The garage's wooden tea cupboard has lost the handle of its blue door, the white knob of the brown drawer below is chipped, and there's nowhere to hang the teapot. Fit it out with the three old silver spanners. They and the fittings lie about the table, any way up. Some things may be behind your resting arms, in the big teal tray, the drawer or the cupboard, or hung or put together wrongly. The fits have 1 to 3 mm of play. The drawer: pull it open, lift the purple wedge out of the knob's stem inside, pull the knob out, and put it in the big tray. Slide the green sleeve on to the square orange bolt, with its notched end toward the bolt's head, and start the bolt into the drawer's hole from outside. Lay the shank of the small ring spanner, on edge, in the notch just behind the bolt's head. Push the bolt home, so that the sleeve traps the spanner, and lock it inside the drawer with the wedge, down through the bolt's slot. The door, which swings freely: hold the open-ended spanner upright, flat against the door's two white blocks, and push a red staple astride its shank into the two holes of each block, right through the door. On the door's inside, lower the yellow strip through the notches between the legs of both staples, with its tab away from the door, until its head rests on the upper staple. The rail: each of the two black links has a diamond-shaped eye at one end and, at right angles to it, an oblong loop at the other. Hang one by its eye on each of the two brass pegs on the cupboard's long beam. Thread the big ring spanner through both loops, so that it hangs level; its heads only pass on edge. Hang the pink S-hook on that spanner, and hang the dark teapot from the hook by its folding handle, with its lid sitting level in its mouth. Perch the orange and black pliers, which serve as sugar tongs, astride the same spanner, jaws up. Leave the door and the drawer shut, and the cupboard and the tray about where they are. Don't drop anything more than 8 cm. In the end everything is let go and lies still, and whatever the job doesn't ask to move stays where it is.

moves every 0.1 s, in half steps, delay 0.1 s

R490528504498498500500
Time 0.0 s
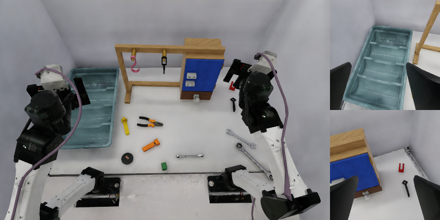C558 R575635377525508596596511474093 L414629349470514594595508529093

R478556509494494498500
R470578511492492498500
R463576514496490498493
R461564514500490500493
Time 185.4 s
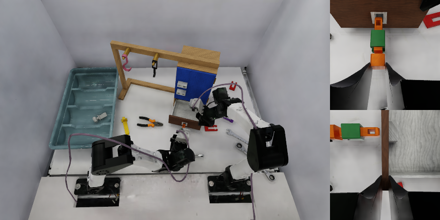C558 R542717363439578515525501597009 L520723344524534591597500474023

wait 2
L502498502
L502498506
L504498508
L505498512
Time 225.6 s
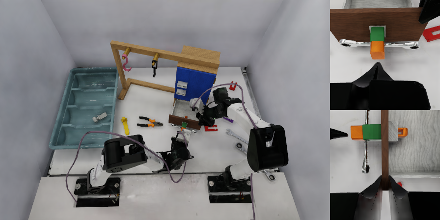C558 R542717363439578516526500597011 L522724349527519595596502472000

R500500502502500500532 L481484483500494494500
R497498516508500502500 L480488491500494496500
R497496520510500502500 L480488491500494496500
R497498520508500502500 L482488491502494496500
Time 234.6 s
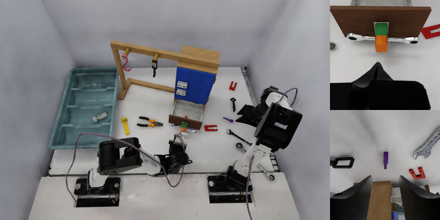C558 R599724374482598511456502410045 L519722346525518595597500474000

hold
hold
R500514500500502500486
R498526500498504500486
R496534500498504500490
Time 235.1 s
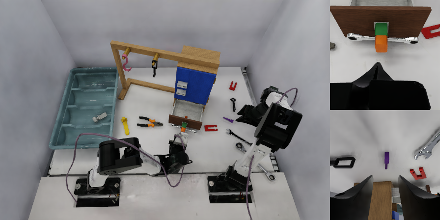C558 R600724375483598511455503411037 L519722346525518595597500474000

R492538494496504502500
R489538488496504502500
R491536488496502504500
R491534488
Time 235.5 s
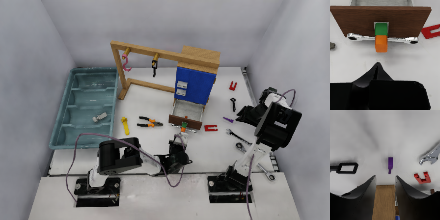C558 R600727376484598512453503412032 L519722346525518595597500474000

R492534490
R487532489
R485526487
R487518487
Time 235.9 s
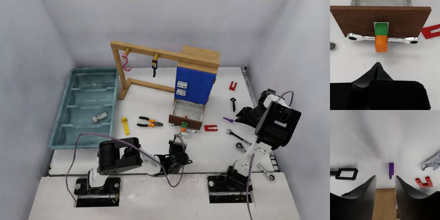C558 R601730376484598512453503412032 L519722346525518595597500474000

R487514487
R487514487
R487514487494500504500
R487514485494500504500
R487514485494500504500
R487512485
R487512485
R487512485
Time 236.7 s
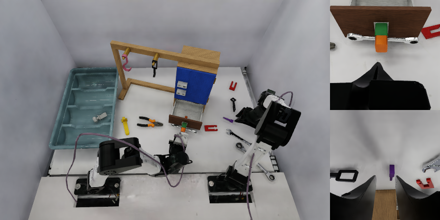C558 R601731376484598513452503412032 L519722346525518595597500474000

R487512485
R487512485
R489510486
R492506490
R494502496
R494502496
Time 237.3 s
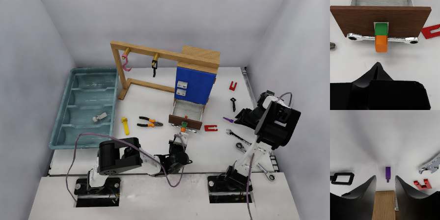C558 R600732375483598511452501412032 L519722346525518595597500474000

R494502496
R494502496
R496502498
R496502498
R496500498
R496500498
R496500498
R496502498
R496500498
R496506498
R494512498
R494518498
R496522502
R496520504
R496520506
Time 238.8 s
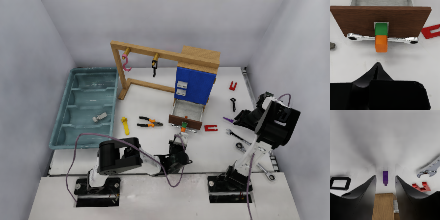C558 R599735374482598510452500412032 L519722346525518595597500474000

R496518506
R496512506
R496508506
R496502506
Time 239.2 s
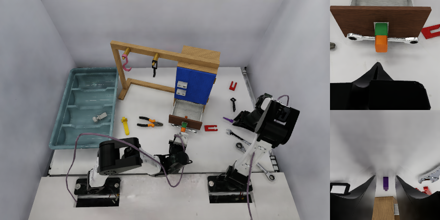C558 R599737374482598510452500412032 L519722346525518595597500474000

R496502504
R494502502
R494502502
R494502502
R494500502
R496500502
R496500502
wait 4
R494500502
R492500502502498502500
R494500502
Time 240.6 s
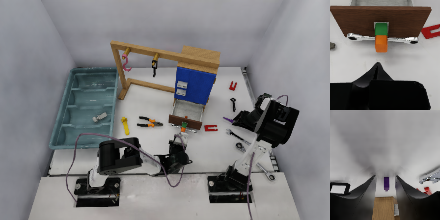C558 R599738374483598510453501412032 L519722346525518595597500474000

hold
hold
hold
hold
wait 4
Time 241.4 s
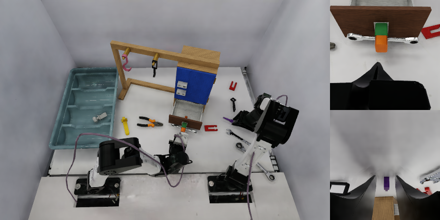C558 R598738375482598511453501412032 L519722346525518595597500474000

R500500498500500500468
R500500498500500500468
R500500498500500500479
R502500498500500498492
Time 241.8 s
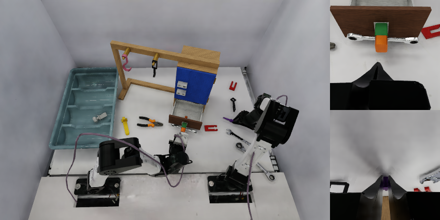C558 R598738375482598511453501412008 L519722346525518595597500474000

R502500498500500498492
R502500498500500498492
R502482498 L483488513498514494514
R502464498 L467474526493528488514
R502440498 L456460540493544484526
R500414500502498496492 L465438558493550476515
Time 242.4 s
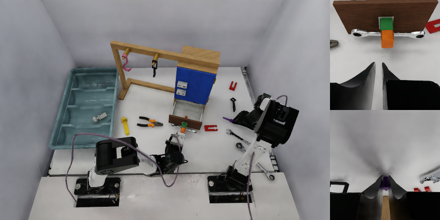C558 R598738374481598510453500412008 L514723347530521593595500470014

R492400506507490486492 L485432559495558472524
R482398511513484475492 L496442550497564474515
R466414506517476467492 L504452544497570478524
R458430504518472459492 L506458540499572480514
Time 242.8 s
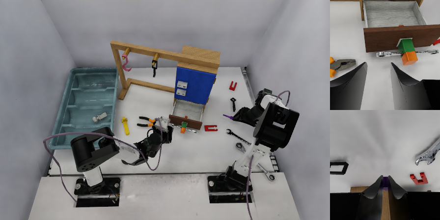C558 R595728375484598512457504410008 L504716359546521586589487456042

R460446498518472455492 L511460532499574478515
R462456498518472453492 L515460525501576478506
R468458503520472453492 L523460517501576476505
R472456509522472451492 L529458517503576476500
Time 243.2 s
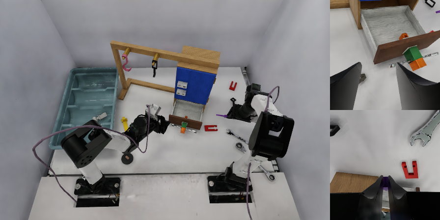C558 R584721374498598517474516405008 L500714369567521572575476438059

R474454511524472449492 L537458516505574474500
R474452511526472449492 L535464512505572474500
R477452513528472449492 L532468505503572472500
R477450513528472449492 L530470501501572472500
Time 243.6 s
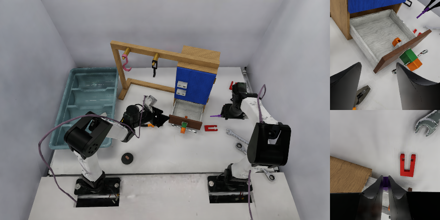C558 R576716373512596526495527404008 L501712375585515551553468422059

R477448515528474449492 L528468499501570472500
R477446517530474449492 L526470497501570472500
R477446517530474449492 L518474489501554478500
R479446517530476449492 L511478483503538486500
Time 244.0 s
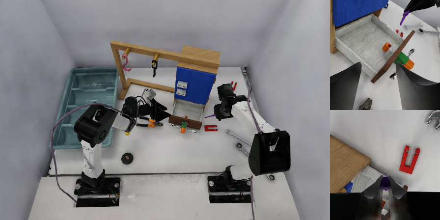C558 R567712373524589538518535408008 L505710378596505527527460412059

R477442519532476448492 L503482480504524492500
R477440519532476448492 L501480486506516494500
R477438519532476448492 L500484494506512494500
R477434519534476450492 L500486496506510496500
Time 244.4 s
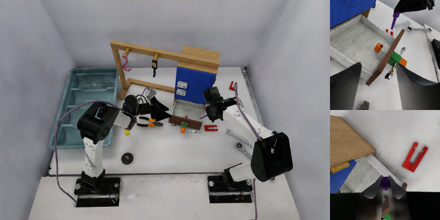C558 R559708373533579551541537417008 L506710376598502518517458411059

R475434519534476450492 L500488498506508496500
R475432519536476450492 L498490500506508496500
R473430519536476450492 L498490500506508496500
R473428519536478452492 L498490500506508498500
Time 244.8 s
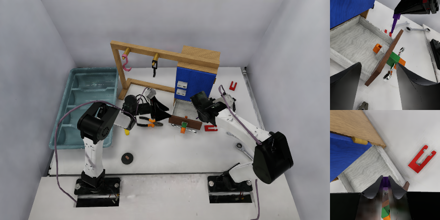C558 R551704373536567565563534430008 L506709376599501517516458411059

R471426519536478452492 L498492500506508498500
R469426519536478454492 L498494502506508498500
R467428520536478452492 L498494502506506498500
R467428518536478452492 L498494502506506498500
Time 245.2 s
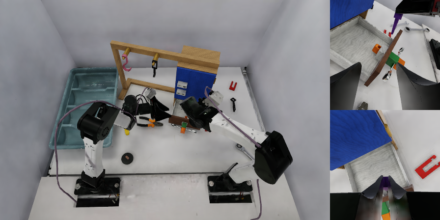C558 R542699374535552578580527446008 L506709376599501517515458410059

R465428518536478454492 L498492502506506498500
R463428518536478454492 L498492502504506498500
R461428516534478456492 L498494502504506498500
R459426516534480458492 L498494502506506498500
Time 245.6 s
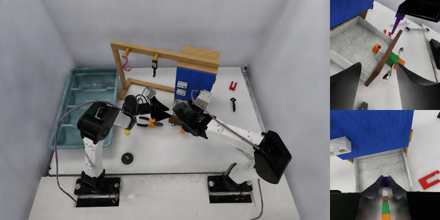C558 R534695374529537588592514464008 L506709375599501517515458410059

R475434515529490471492 L498494502506506498500
R485458515525496479492 L498494502506506498500
R495480512521500485492 L498494502506506498500
R498490508518502489492 L498494502506506498500
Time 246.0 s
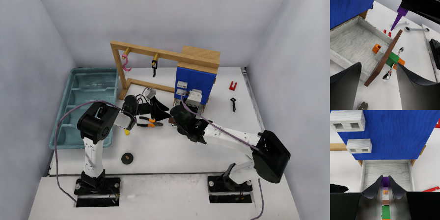C558 R529690375522524594597503476008 L506709375599501517515458410059

R500492508514504493492 L498494502506506498500
R500486508514506501492 L498494502504506498500
R504488508512508503492 L498496504
R506496506510508504492 L498498504
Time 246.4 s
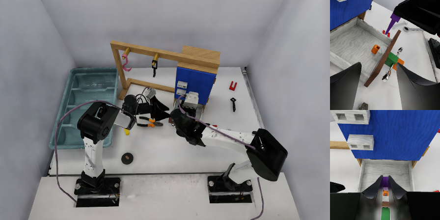C558 R528693376521521596598499479008 L506708375599499515513460409059

R506496506510508502492
R506496504510508504492
R506496504510508504492
R506490504510510504492 L500502504
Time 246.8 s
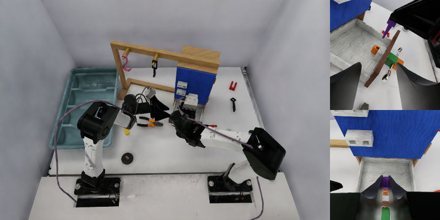C558 R528696376521521596598498479008 L506708375599499514512460409059

R506484506510510504492 L500502504
R506480504510508504492
R506478504508508504492
R506478504508508504492
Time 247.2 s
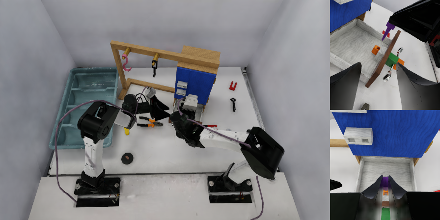C558 R528697376521520596598499479008 L506708376599499514512460409059

R506478504508508502492
R506478504508508502492
R506478504508508504492
R506478504508508504492
R506478504508508502492
R506478504508508504492
R506478504508508504492
R506478504508508502492
R506478504508508504492
R506478504508508504492
R506478504508508504492
R506478504508508504492
R506478504508508504492
R506480504508508504492
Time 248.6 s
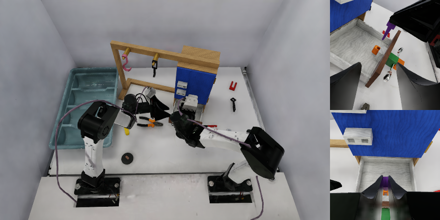C558 R528697376522520596598499478008 L506708376599499514512460409059

R504482504506506502492
R500484502504504502492
R498488502
R498488502
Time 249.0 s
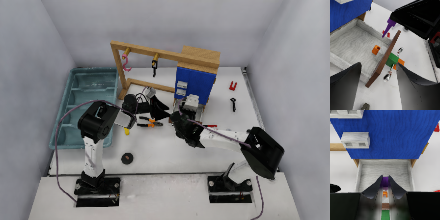C558 R529696376524518595597500475008 L506708376599499514512460409059

R496490502
R496490502
R496498502498500500492
R494506504496498498492
R494514504492498496492
R494520504488498495492
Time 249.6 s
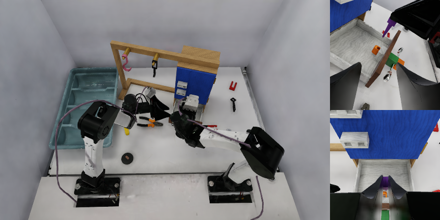C558 R529696376525518595597499475008 L506708376599499514512460409059

R492522504486496495492
R490518506488496497492
R490516506488496501492
R490516506488496501492
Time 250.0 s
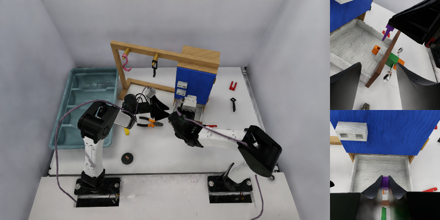C558 R529700375525522594597493476008 L506708376599499514512460409059

R488516509488496501492
R488514509490496500492
R490510508492496502492
R492504508494498504492
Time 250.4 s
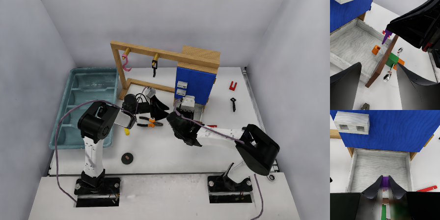C558 R529703375525525594597489477008 L506708376599499514512460409059

R492498508496498506492
R494498508496498506492
R492496508498498506492
R494496508498500506492
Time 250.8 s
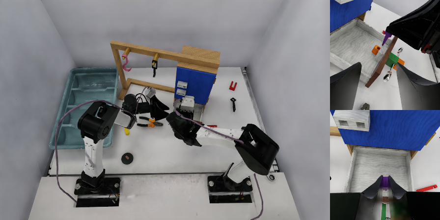C558 R529703375524527593597489478008 L506708376599499514512460409059

R494496508498500506492
R494496508498500506492
R494494508
R494494508
R494494508
R492494510
R492494510
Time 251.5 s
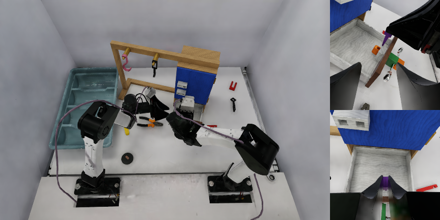C558 R529704375524527593597489478008 L506708376599499514512460409059

R494494508
R496498506
R496500506
R496500506
R496498506
R496498506
R496498506
R496498506
R496498506
R496500504
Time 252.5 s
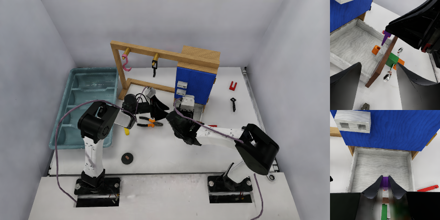C558 R528703376524527593597490478008 L506708376599499514512460409059

R496500502
hold
hold
hold
